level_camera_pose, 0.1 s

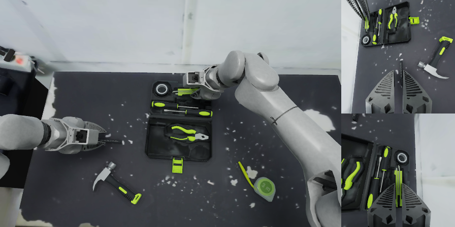R 79 752 388, -27 92 28, -1 -29 96, 19. L -244 724 200, 27 94 22, -7 25 -97, 28. Camera 808, -1 93 37, 100 1 0
R520688347473592528499471596019 L439681300527594522493525403028

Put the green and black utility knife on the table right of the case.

R519687347472592528499471596014 L439681300527594522493525403029
